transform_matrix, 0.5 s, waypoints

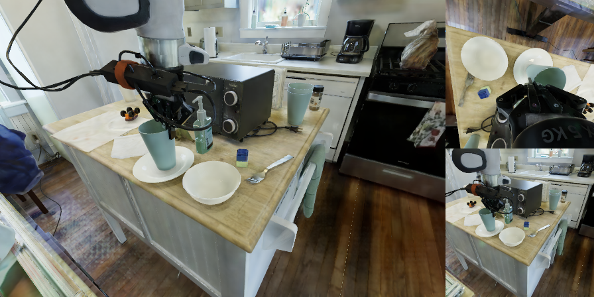R 394 -154 118, -2 13 -99, -18 98 13, 4. Camera 98 -504 350, 70 46 -54, 53 -85 -4
matrix: -0.984 -0.177 -0.018 0.394 -0.178 0.976 0.126 -0.154 -0.004 0.127 -0.992 0.118; gripper: 0.004

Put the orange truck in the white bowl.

matrix: -0.984 -0.177 -0.024 0.394 -0.179 0.976 0.128 -0.153 0.001 0.130 -0.992 0.122; gripper: 0.055
